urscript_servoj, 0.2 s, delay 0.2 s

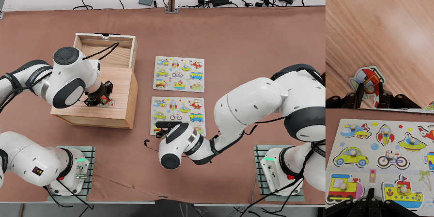R joints 50 36 34 -119 -73 127 136, 164 27 20, 52 0 -86, 0 -100 0, 0. L joints -29 -35 -9 -161 -7 126 -78, 261 316 224, 0 -1 -100, 70 -71 0, 30. Camera -52 39 1041, 31 2 -95, 0 -100 -2
servoj([0.8729, 0.6348, 0.5871, -2.0728, -1.2781, 2.2237, 2.3732]) # right
rq_move(255) # right
servoj([-0.5036, -0.6102, -0.1638, -2.8063, -0.1226, 2.1983, -1.3578]) # left
rq_move(169) # left

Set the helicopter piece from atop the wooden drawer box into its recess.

servoj([0.8737, 0.6712, 0.5779, -2.0604, -1.2863, 2.2429, 2.3866]) # right
servoj([-0.5014, -0.6098, -0.1694, -2.7972, -0.1169, 2.1854, -1.3636]) # left
rq_move(254) # left
